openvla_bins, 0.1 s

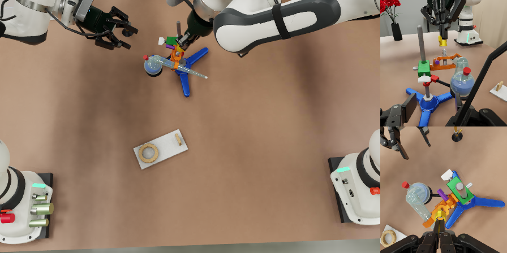R -15 -241 968, -35 27 89, 67 -60 45, 4. L -187 -282 1041, 89 40 23, -31 89 -33, 61. Camera 1067, -2 -34 -94

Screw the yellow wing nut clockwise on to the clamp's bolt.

128 128 128 128 128 128 1 128 128 128 128 128 128 174
